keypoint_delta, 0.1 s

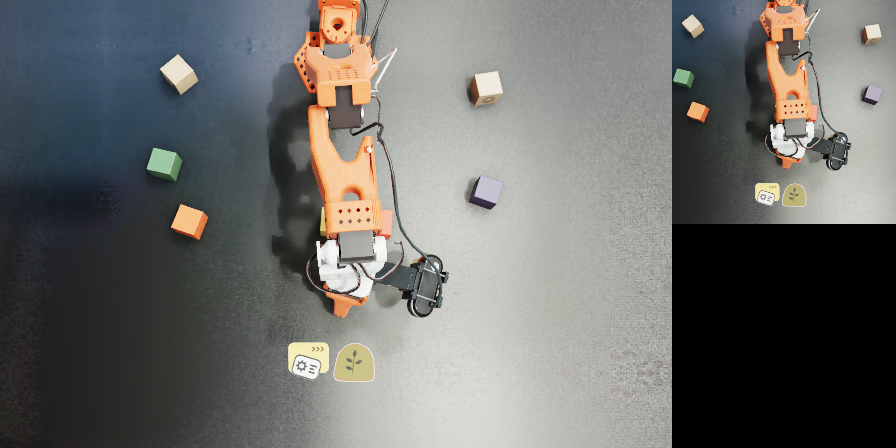R 18 686 81, 0 100 -4, 31 4 95, 44. Camera 705, 0 98 22, 100 0 0

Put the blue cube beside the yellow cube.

R497498497507501521492499474
